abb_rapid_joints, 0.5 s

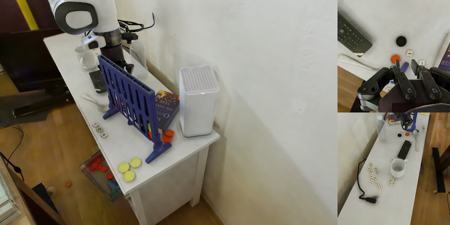R joints 34 39 -27 -128 32 159 133, 513 11 76, -2 -8 -100, 49 -87 6, 34. Camera 184 -597 556, 50 52 -69, 70 -71 -3
MoveAbsJ [34.2,39.3,-26.9,-127.5,32.2,158.6,133.0], vmax, fine, tool0;
g_MoveTo 33.6;

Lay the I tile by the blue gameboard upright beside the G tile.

MoveAbsJ [31.5,42.2,-28.0,-122.0,33.7,153.5,137.5], vmax, fine, tool0;
g_MoveTo 33.8;
